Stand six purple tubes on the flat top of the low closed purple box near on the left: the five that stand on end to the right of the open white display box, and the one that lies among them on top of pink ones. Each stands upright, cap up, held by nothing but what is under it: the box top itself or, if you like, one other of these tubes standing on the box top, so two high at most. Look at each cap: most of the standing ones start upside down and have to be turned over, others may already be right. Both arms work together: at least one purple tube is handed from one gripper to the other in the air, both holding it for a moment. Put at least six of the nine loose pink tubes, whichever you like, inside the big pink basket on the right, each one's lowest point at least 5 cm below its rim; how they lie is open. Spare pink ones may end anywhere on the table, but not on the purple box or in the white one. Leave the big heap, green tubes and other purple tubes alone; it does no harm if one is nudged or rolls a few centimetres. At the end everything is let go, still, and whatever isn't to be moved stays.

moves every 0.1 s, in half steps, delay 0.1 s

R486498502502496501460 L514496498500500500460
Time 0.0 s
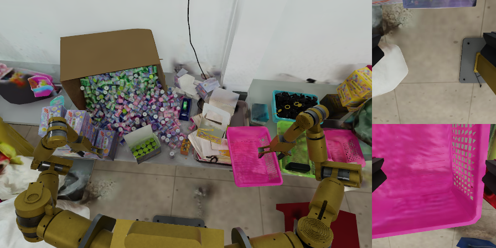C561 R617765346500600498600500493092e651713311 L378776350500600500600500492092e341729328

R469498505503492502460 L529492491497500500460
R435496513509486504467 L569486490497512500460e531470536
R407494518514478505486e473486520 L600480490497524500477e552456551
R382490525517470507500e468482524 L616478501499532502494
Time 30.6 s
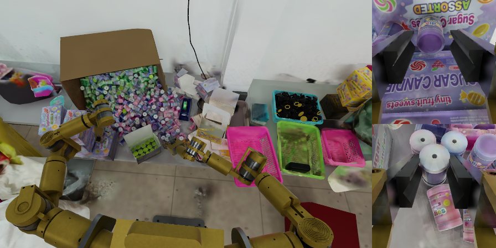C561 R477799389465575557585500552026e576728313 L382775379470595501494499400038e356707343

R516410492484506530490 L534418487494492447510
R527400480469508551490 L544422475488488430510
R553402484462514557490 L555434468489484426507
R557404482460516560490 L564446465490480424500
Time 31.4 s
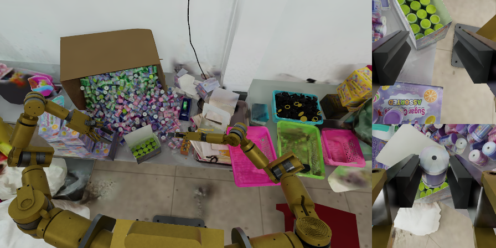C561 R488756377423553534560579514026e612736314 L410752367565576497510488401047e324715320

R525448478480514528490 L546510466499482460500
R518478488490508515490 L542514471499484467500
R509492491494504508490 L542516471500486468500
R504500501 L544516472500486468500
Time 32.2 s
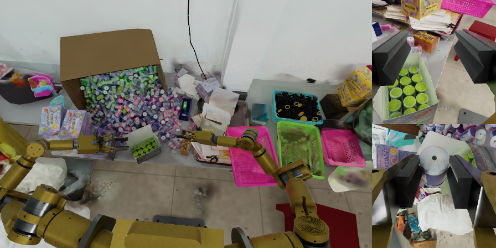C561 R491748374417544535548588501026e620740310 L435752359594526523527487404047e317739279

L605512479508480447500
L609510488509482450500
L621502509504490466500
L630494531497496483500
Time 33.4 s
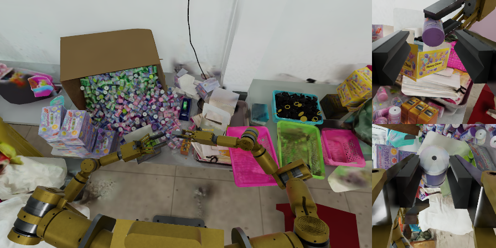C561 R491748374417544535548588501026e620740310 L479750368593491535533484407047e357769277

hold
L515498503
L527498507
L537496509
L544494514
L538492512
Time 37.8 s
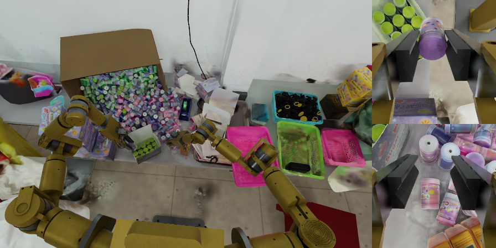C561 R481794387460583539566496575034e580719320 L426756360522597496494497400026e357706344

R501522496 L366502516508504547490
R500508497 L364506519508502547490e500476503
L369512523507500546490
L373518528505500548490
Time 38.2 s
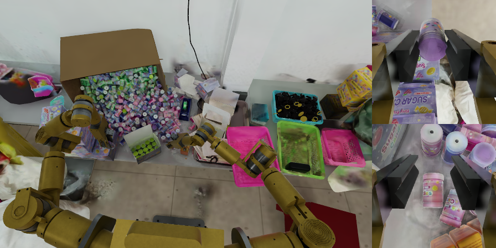C561 R481797386460583539565496576034e579721319 L398757363487599501494500400026e358700345

L401528523503500541490
L431536515501498533490e498492499
L464540506502498518490e491490499
L486534502
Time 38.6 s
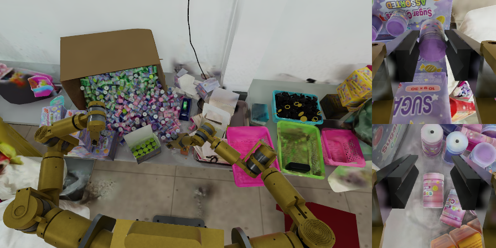C561 R481797386460583539565496576034e579721319 L382764367463593503494500400026e358699345

L496520499
L498508496
hold
hold
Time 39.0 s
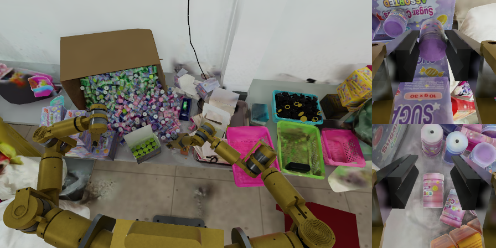C561 R481797386460583539565496576034e579722318 L382766367464593503494501400026e356700345

R500510500 L496512499498500499490
R502520501 L494522498498500496490
R503536500503500500500 L489538495497500493490
R501548498 L486550495497500493490
R502550494 L489544495
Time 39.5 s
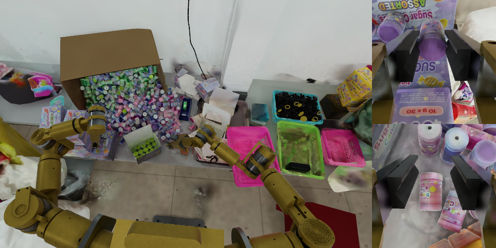C561 R481803387460582540565495576034e579724317 L380773367467594502494501400026e353703343

R501544496 L493532495
R500532497 L497524498
R500524497 L500520497
R501512498500500500465 L500512497500500500514
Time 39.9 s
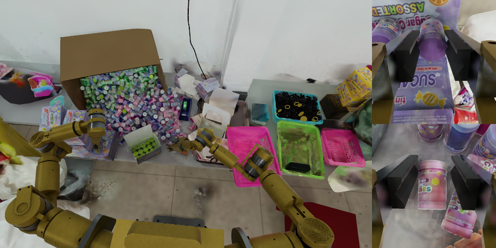C561 R481810387460582540565495576034e578727316 L380778367468595502495500400026e351706342

R501506498500500500465 L498504499500500500514
R501502498500500500474 L498502499498500499513
R500500500500500500475
R500500500500500500475
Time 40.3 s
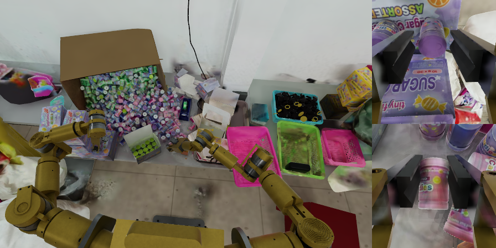C561 R480810387460582540565495576025e578727315 L380779367468595502494500400038e351706342

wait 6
R500486500 L503484500
R500470500 L504470501
R500444503 L521448505502498497500
R500426503 L536430508502498494500
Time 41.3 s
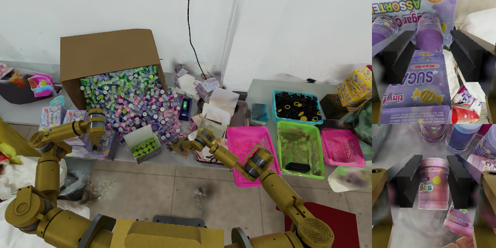C561 R481805386460583540565494576025e579725317 L381774366468595501495499400038e353703343

R510414502499506502490 L575428519502496487512
R520410499498510503490 L608432524503494482512
R552406492491520506490 L626436526504494483508
R582404484485532507490 L633440523504494483500
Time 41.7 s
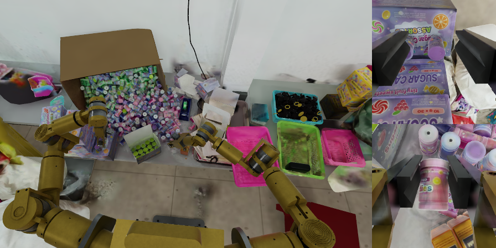C561 R486787383462584539572500570025e585718321 L399761370478597501500501400049e364695347

R602406491485532504490 L637448521502494484500
R607410490486530502490 L637452521502494484500
R612414494488530504490 L637460521502492484500
R614422495490528503490 L635466520502490484500
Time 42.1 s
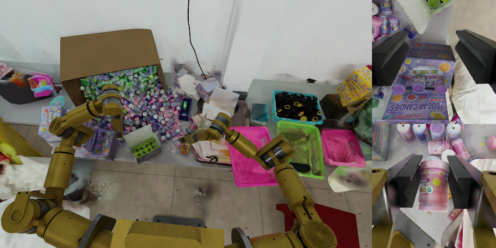C561 R508769379469587537586510550025e597711325 L428751374491600500506501400049e383687349

R622432498493526500490 L637482521503488485492
R626436498492524497490 L639496525503488485492
R631446502492522497490 L627528531503486485494
R634454504495520497490 L618554537503484485500
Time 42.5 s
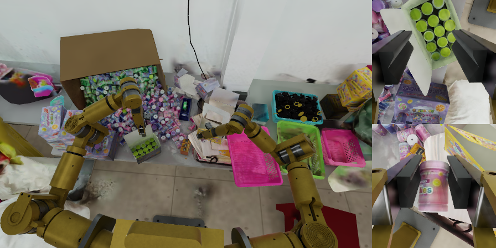C561 R534757377476590535594512533025e612705327 L456751381503600502516502401041e400684347

R637472506498520496490 L585588536501486488500
R641482509499518494490 L562614537500486490500
R641502509500516493490 L533628533499486492500
R642514510501516491490e587512466 L517636532500488493500
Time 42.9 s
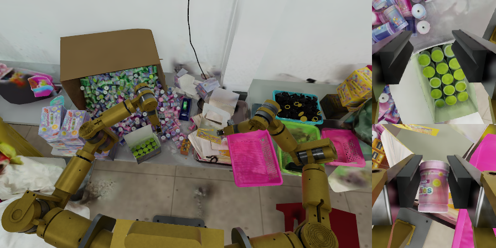C561 R561752378484591537597509521025e630702323 L471772390512599504527501404041e408692345

R641536512501514491490e588524459 L501628523501490496500
R634550511502514494490 L494618513500492497500
R626568508502512494490 L495582504
R622582510503512492490 L495554497
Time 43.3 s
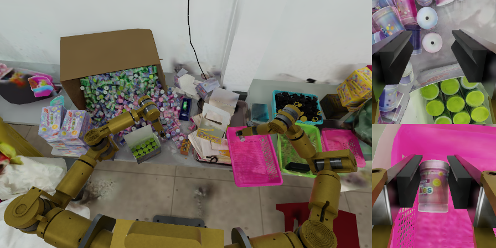C561 R588762381492591540599504513025e647707314 L472794394515599506533501406041e408704344

R603596507500510493490 L500522497
R587602505499508494490 L500506497
R560592501498506496490
R540578496
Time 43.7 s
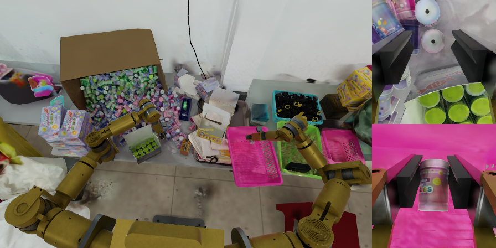C561 R605780383496591542600501507025e658712304 L472797394515599506533500406041e408707343

R518556495
R512542496
R504522498500500500514
R502508497500500500512
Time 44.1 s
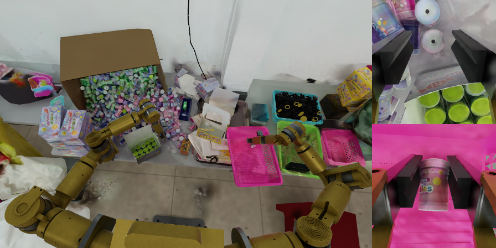C561 R607788383497591541600500507026e660715301 L472797394515599506533500406041e408707343

R501500498500500500511
hold
hold
hold
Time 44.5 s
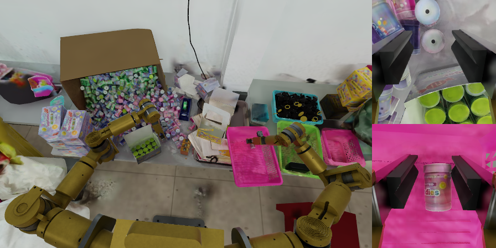C561 R607788383497591541600500507035e661715301 L472797394515599506533500406041e408707343

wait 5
R500486500 L500514500
R500474500 L503528500
R498446503500498500500 L500534497
R496426502500496500500 L501532496
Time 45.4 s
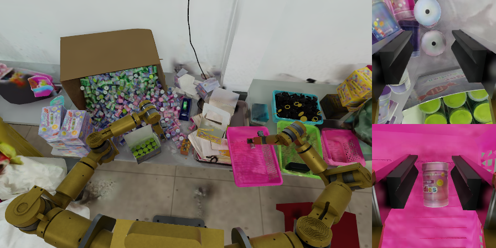C561 R608784382497592540600499508035e660713302 L472801394515599506533501406041e408708343

R466414493503484502512 L500518497498500499460
R438412481505474506512 L500506497498500499460
R412422475504470508508 L499500502500500500472
R398430472504466508500 L500502500500500500476
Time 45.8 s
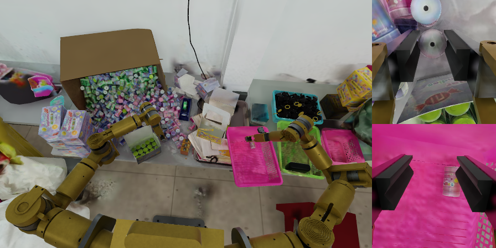C561 R597767378488591540597503523046e659708305 L472803394515599506533500406025e409710342

R381442470506464509500 L500502500500500500476
R378452472507466510500 L500500500500500500476
R372462473510466510500
R370468477513466506500
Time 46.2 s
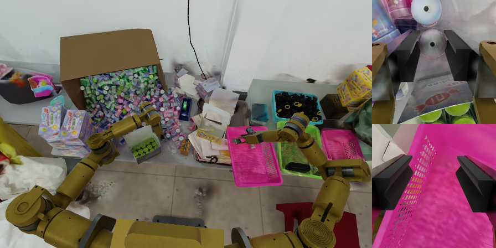C561 R571757372472587540588507548046e651707311 L472803394515599506533500406025e409710342

R367474477514468505500
R364478478515470506500
R379484481515474503500
R393488481513478502500
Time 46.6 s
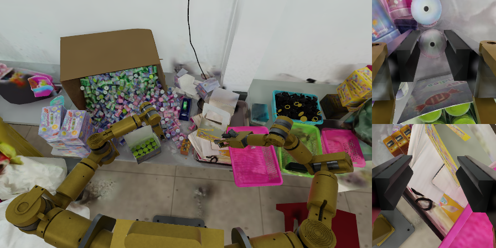C561 R545752368460582542576503565046e640709318 L472803394515599506533500406025e409710342

R423490485512482501500
R452494488509486501500
R479498495504494501500e499492502
R494500498e504488501
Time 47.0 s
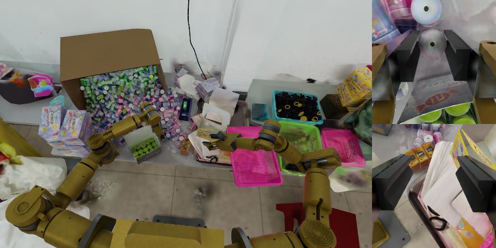C561 R534751366456579543569499573046e634710321 L472803394515599506533500406025e409710342

hold
hold
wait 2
R499498502494504505500 L500488500
R495494504488510511500 L500474500
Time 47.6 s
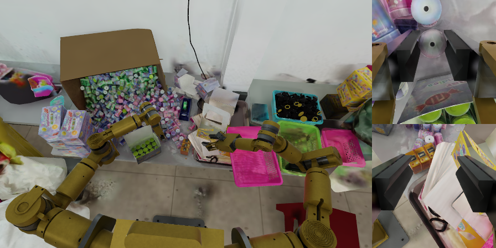C561 R534751366456579542569501572046e634710321 L472803394515599505533500405025e409709342

R490490507474520523500 L500448503
R481484509463528532500 L503426507
R481482513455534539500 L523406523500492476490
R478480514451536546500 L541396536498484454490
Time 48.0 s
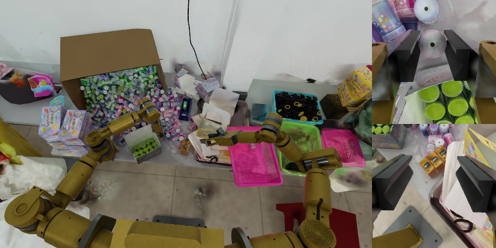C561 R530747368445577532578534553046e635713319 L474791394521598505534497406025e402707344

R484480513447536548500 L529396535498478440490
R484480513447534548500 L524398525497476432490
R485480514447534548500 L511404505495478431490
R486480512447534548500 L506408495495478431490
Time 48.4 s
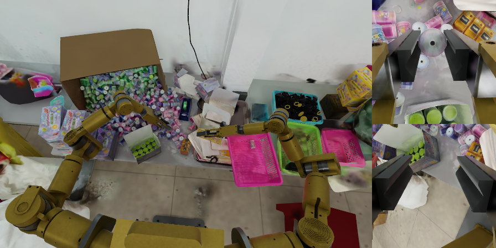C561 R525741370425563521565575511046e638721315 L483767398564577510542476412024e376715344

R486478512445532547500 L508410474495480431490
R485478514445532547500 L510412461494480429490
R481476516447532548500 L521418446492484431490e434620399
R478478514445530547500 L532426434492486431490e470624390
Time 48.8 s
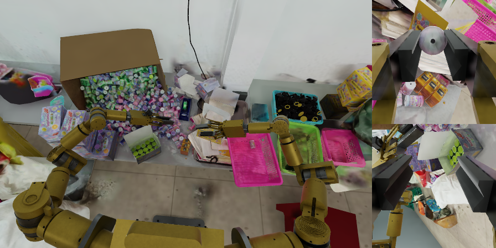C561 R521735374411540521531588464046e639732309 L488745392592534519534453418023e357736330

R474486513451526541500 L545442429489490439490
R470492511460522536500 L548462431490492449490
R467504506477510518500 L538478453493496468490
R465512505494502505500 L525494468494500484490
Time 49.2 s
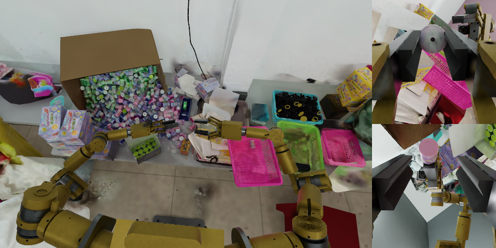C561 R515732376406524526503578437046e637741303 L497734379597499524518439423023e356753314

R479502502 L512496489497500493490
R493498500 L505500496
R498500499
hold
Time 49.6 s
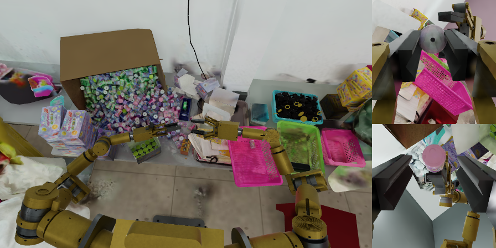C561 R512732377406523526502578438046e633743304 L498733378597497524517438423023e358756311

R488504504
R474506509
R461506510501498498500
R453506511
R460502508
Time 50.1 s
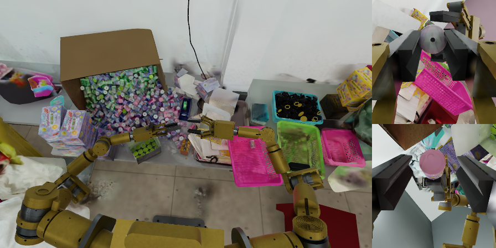C561 R506734380406524526503578438046e629743305 L498733378597497524517438423023e358756311

R470502504
R484502501500500500460
R493500500500500500460
R498500499500500500465
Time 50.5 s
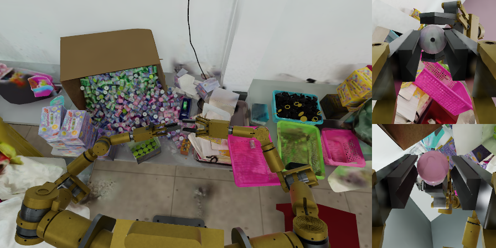C561 R502735381406524526503578438026e625743307 L498733378597497524517439423023e358756311

R500500500500500500474
R500500500500500500474
R498498499500500500475
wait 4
L500500500500500500522
L501500498500500500522
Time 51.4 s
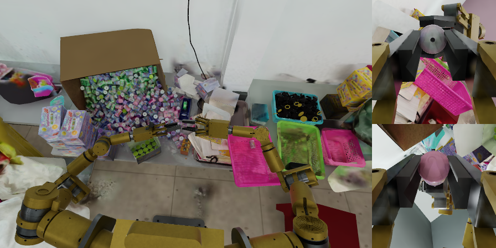C561 R502735381407524526503578438026e625743307 L498733379597497524517439423024e358756311

L500500500500500500520
hold
hold
hold
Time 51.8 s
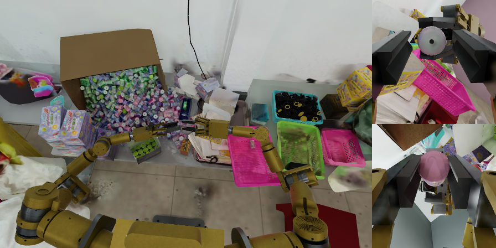C561 R502735381407524526503578438026e626743306 L498733378597496524517438423043e357756311

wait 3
R515496496 L485500494
R527494492 L470500491
R558500484515490489490 L447512495500500507500
R583504476532480479490 L433518497498500513500
R608514476546474469490 L442552523493506537500
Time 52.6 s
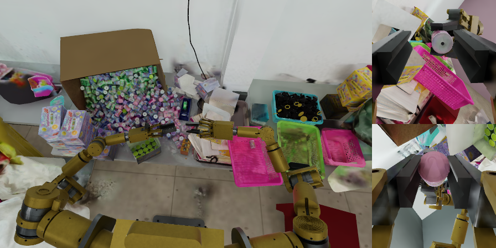C561 R512735375407529521514585449026e633739306 L489734376597501523519439423043e352751313

R622526473554470462490 L457586548492510560500
R630528479552468458490 L477584567498510572500
R634528480550468457490 L497586567502512577500
R635524482549466459490 L514580564506508578500
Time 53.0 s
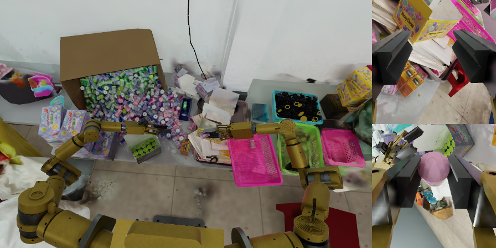C561 R538741369414549513549587492026e647728306 L483758386585551513542449425043e356734330

R634528484546464459490 L527578558510502576500
R635528490544462458490 L531588556513498575500
R633530489543460457490 L528596557516492575500
R623534492542456458490 L522596542513492558500
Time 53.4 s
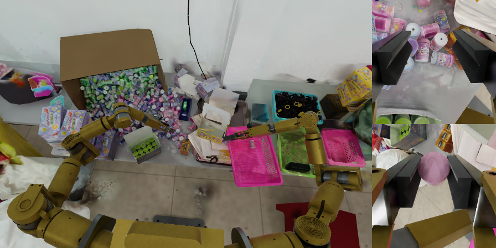C561 R566747364430570509568563539026e656717305 L485781399543588520565485426043e384716344

R614540495540454460490e519472494 L518590523510494539500
R598554496540450460490 L507572510505496521500
R584566498539448462490 L508546496
R558588497533452467490 L501524496
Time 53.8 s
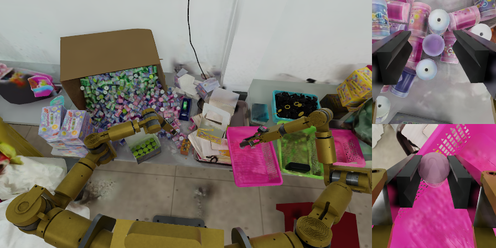C561 R587759364450586511558524578026e660713303 L487794402526593526569501428043e405712343

R538602498528458471490 L500508497
R521594495519470479490
R507578493511482488490
R503558495505490493490
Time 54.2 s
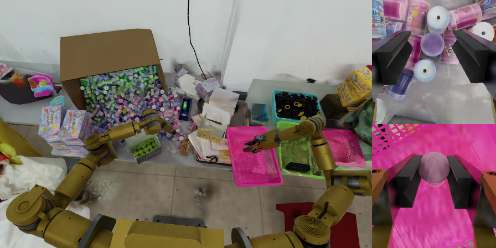C561 R592777364461591515539502592025e663716299 L487795402526593526569500428043e405713343

R501540496502494497490
R500520497501498498514
R501508496498500499512
R501500498500500500511
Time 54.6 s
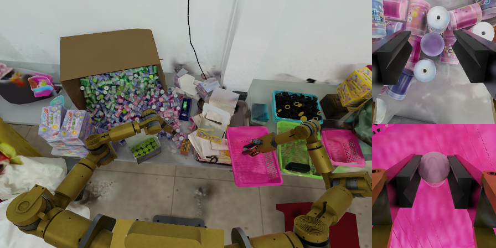C561 R592782364462591515537500593034e663718297 L487795402526593526569500428043e405713343

hold
hold
hold
hold
